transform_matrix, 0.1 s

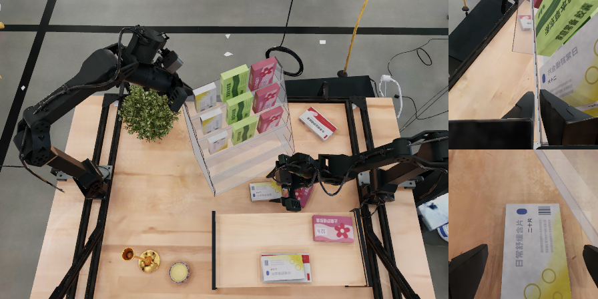R 8 -122 44, -7 70 -72, 100 9 0, 76. L 195 126 323, 15 -71 -69, -86 -44 27, 3. Camera -291 17 1058, 39 2 -92, 2 -100 -1
right matrix: -0.065 0.995 -0.069 0.008 0.712 0.095 0.695 -0.122 0.699 -0.003 -0.715 0.044; gripper: 0.076
left matrix: 0.495 -0.857 0.145 0.195 -0.551 -0.439 -0.710 0.126 0.672 0.271 -0.689 0.323; gripper: 0.003

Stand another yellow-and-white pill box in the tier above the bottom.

right matrix: -0.066 0.995 -0.068 0.009 0.712 0.095 0.696 -0.122 0.699 -0.003 -0.715 0.044; gripper: 0.077
left matrix: 0.494 -0.857 0.146 0.196 -0.553 -0.439 -0.709 0.126 0.671 0.270 -0.690 0.323; gripper: 0.000
